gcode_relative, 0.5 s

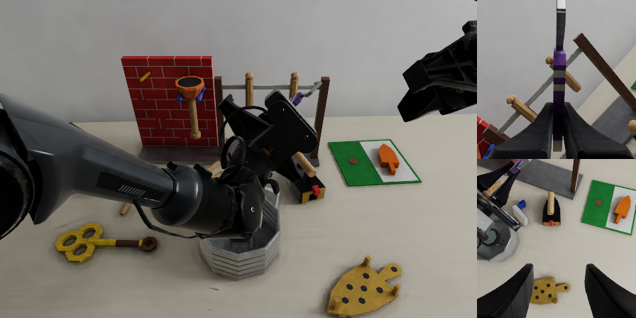R 316 -225 277, 51 21 -84, 32 -95 -4, 45. L 462 -76 175, 94 -33 -1, -24 -68 -69, 8. Camera 5 -20 452, 78 1 -62, 0 -100 -2

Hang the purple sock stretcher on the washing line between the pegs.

T1 G91 G1 X0.5 Y0.2 Z-0.2 A0.0 B0.1 C-0.1 S45.8
T2 G91 G1 X45.8 Y0.1 Z-52.1 A-30.7 B15.3 C11.0 S0.0
